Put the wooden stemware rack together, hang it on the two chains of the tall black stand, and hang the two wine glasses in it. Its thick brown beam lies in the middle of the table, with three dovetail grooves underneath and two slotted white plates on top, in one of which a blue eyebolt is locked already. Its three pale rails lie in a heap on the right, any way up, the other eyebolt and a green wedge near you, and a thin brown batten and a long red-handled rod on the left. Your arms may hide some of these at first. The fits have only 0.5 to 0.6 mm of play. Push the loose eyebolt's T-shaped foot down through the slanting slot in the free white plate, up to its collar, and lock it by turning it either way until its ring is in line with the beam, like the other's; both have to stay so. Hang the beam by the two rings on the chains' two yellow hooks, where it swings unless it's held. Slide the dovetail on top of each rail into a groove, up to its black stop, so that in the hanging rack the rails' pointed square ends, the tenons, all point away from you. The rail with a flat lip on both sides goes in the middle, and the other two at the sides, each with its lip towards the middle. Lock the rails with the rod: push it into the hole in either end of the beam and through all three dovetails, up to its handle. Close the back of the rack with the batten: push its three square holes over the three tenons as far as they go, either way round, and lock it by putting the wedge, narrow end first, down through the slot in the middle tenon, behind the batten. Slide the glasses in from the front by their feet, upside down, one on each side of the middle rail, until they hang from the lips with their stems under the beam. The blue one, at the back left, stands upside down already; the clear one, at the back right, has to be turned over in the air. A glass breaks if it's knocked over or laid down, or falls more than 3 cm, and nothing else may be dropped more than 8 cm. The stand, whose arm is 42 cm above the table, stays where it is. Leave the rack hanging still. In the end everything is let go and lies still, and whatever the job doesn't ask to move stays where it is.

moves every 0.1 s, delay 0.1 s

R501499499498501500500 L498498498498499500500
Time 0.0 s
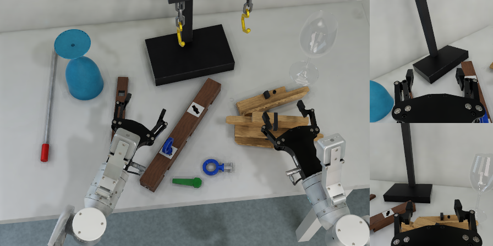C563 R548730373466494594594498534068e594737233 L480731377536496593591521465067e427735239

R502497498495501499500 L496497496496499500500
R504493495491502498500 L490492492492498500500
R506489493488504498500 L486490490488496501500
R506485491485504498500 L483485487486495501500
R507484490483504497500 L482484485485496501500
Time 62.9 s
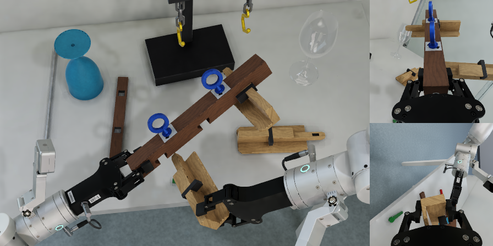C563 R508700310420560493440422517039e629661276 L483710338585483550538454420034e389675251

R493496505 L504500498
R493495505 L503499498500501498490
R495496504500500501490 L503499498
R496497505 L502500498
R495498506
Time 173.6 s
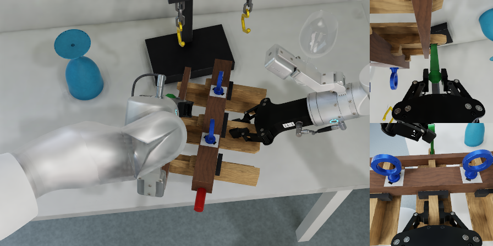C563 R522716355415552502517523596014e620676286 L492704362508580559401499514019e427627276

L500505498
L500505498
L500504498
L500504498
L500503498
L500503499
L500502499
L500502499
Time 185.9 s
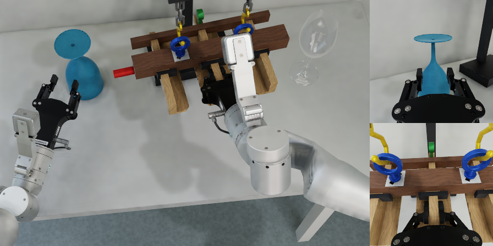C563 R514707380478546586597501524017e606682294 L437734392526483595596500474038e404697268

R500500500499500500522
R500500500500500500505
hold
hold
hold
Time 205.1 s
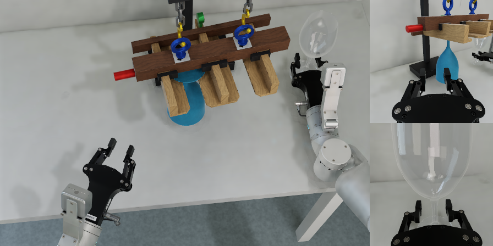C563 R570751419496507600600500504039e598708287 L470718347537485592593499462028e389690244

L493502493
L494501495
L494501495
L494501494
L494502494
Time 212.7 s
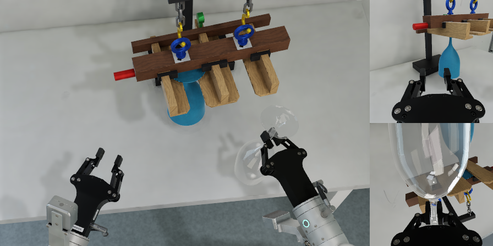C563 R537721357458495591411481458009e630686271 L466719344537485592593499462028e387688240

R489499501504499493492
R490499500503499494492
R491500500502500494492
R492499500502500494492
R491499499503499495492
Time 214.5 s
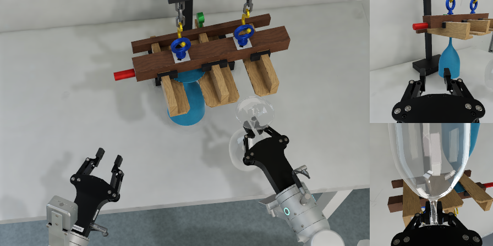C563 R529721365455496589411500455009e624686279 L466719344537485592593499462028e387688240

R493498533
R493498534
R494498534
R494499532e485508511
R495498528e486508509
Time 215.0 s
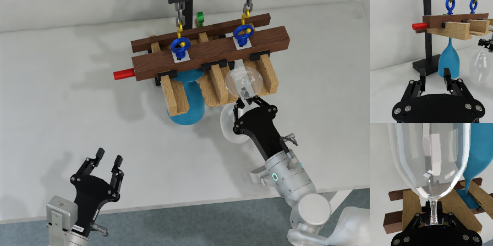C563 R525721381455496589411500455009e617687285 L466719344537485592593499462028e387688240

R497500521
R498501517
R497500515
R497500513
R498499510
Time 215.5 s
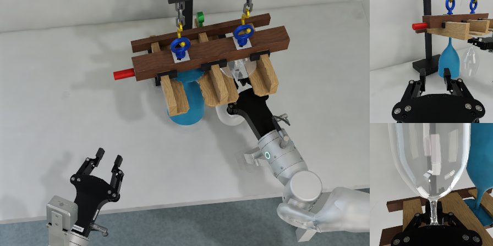C563 R523721390455496589411500455009e612689288 L466719344537485592593499462028e387688240

R499499508
R498498508
R498498508
R498498507
R499500504
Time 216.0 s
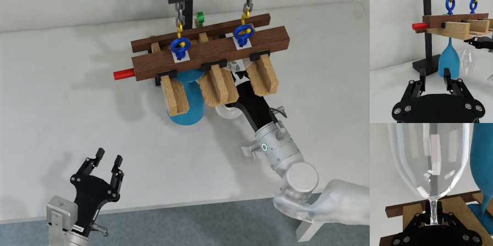C563 R522721393455496589410500455009e610690289 L466719344537485592593499462029e387688240

R499502502
R500501500
hold
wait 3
R500500500500500501522
R500500500501500501522
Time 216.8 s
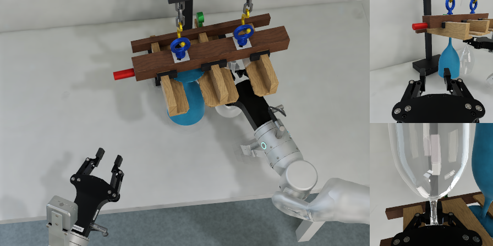C563 R522721393455495589411500455012e610690290 L466719344537485592593499462028e387688240

R500501500500500500518
R499502500
hold
hold
hold
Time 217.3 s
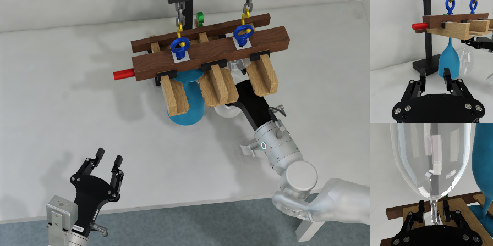C563 R522721394455495589411500455030e611690289 L466719344537485592593499462028e387688240

R503500495
R505500489
R511501478
R512501472
R509503479
R506502482
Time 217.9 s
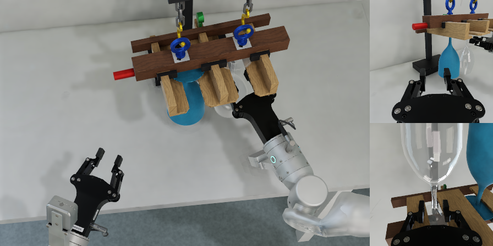C563 R527721385455495589411500455030e616689285 L466719344537485592593499462028e387688240

R507502483
R507503484
R506502487
R505502490
R503502493
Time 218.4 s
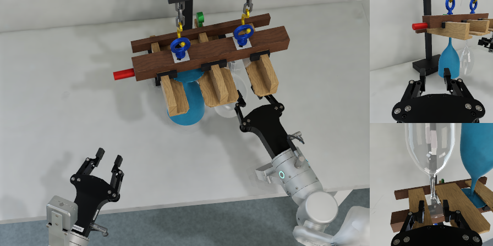C563 R530721378455495589411500455030e620688282 L466719344537485592593499462028e387688240

R503502493
R504502493
R504502492
R504502492
R503502494
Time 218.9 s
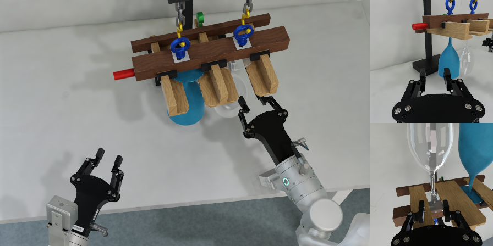C563 R531721375455495589411500455030e622688280 L466719344537485592593499462029e387688240

R502502498
hold
hold
hold
hold
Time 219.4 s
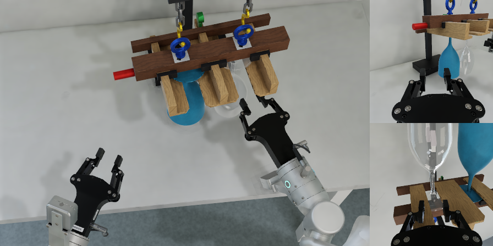C563 R531721375455495589411500455030e623687280 L466719344537485592593499462028e387688240

hold
hold
hold
hold
hold
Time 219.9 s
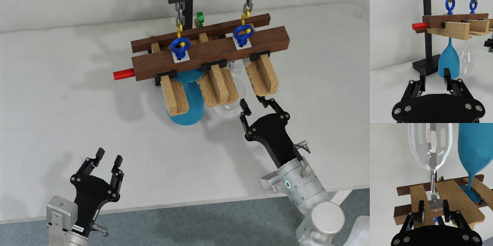C563 R532721375455495589411500455030e623687280 L466719344537485592593499462029e387688240

hold
hold
hold
hold
hold
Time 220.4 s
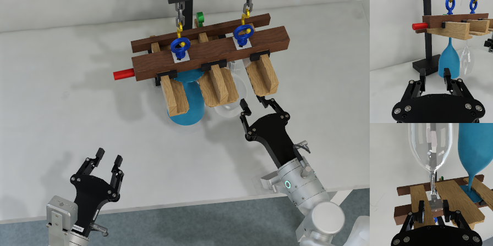C563 R532721375455495589411500455030e623687280 L466719344537485592593499462029e387688240

done
